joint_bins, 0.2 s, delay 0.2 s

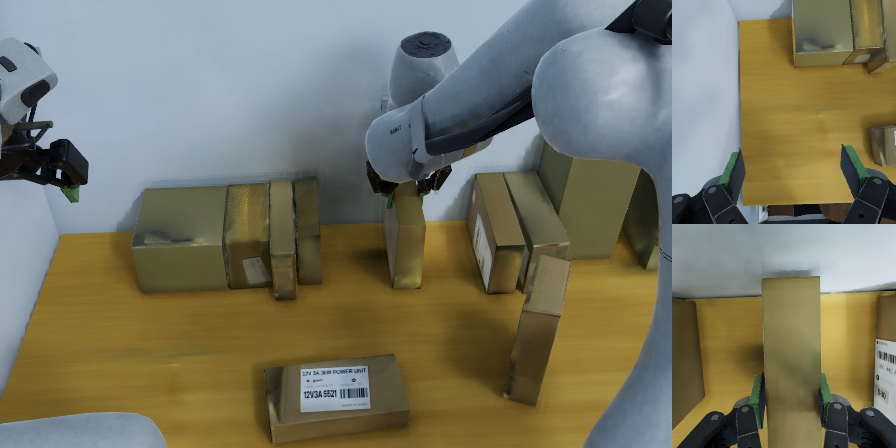R joints 16 22 2 -116 -10 151 26, 638 -120 132, 26 -1 -97, 0 -100 1, 47. L joints 6 -62 6 -161 1 126 10, 350 367 381, 46 0 -89, 2 -100 1, 88. Camera -330 53 892, 77 -4 -64, -6 -100 0

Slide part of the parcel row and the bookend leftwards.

128 128 128 128 128 128 128 21 128 128 128 128 128 128 128 255
